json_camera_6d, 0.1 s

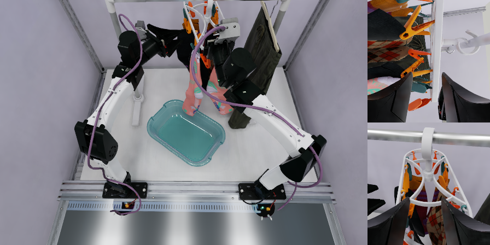R 98 -294 676, -17 -96 23, 99 -16 3, 43. L -19 -316 749, 70 -67 25, -3 -38 -93, 42. Camera 962, -3 -49 -87
{"right": {"position": [0.098, -0.294, 0.676], "rotation": [-0.005, -0.234, -0.972, 0.986, -0.164, 0.035], "gripper": 0.043}, "left": {"position": [-0.019, -0.316, 0.749], "rotation": [-0.714, -0.641, 0.281, -0.028, -0.375, -0.927], "gripper": 0.042}}

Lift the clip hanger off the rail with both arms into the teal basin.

{"right": {"position": [0.101, -0.299, 0.662], "rotation": [0.012, -0.206, -0.978, 0.986, -0.157, 0.046], "gripper": 0.042}, "left": {"position": [-0.019, -0.323, 0.731], "rotation": [-0.707, -0.655, 0.265, -0.055, -0.323, -0.945], "gripper": 0.042}}
